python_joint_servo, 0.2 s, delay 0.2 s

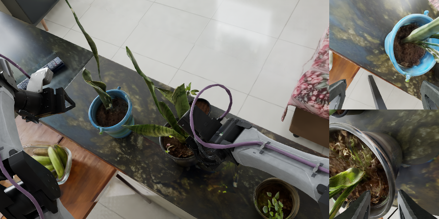R joints 53 118 94 -41 3 94, 307 79 125, 30 31 -90, -60 -67 -43, 28. L joints 31 112 110 -76 23 22, 386 466 227, 37 -23 -90, 6 -96 27, 79. Camera -37 6 947, 49 19 -85, 8 -98 -17
right.servo_j([0.923, 2.053, 1.642, -0.716, 0.055, 1.644])
right.gripper.move(0.028)
left.servo_j([0.542, 1.948, 1.918, -1.328, 0.398, 0.380])
left.gripper.move(0.079)

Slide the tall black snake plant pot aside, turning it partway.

right.servo_j([0.921, 2.080, 1.605, -0.670, 0.055, 1.643])
right.gripper.move(0.029)
left.gripper.move(0.080)
